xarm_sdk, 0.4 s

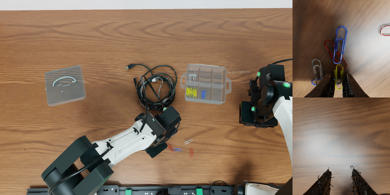R 236 -274 111, -2 0 -100, -14 -99 0, 17. L 177 45 15, -1 1 -100, -80 -60 0, 7. Camera 41 30 897, 34 3 -94, 1 -100 -3
right.set_servo_cartesian([236.3, -274.1, 111.4, 180.0, 1.0, -7.9])
right.set_gripper_position(169)
left.set_servo_cartesian([177.0, 44.6, 14.8, 179.7, 0.7, -53.5])
left.set_gripper_position(69)

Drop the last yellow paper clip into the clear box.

right.set_servo_cartesian([236.1, -274.0, 111.2, 180.0, 1.0, -7.9])
right.set_gripper_position(178)
left.set_servo_cartesian([180.0, 41.2, 45.1, 179.7, -0.1, -53.5])
left.set_gripper_position(4)
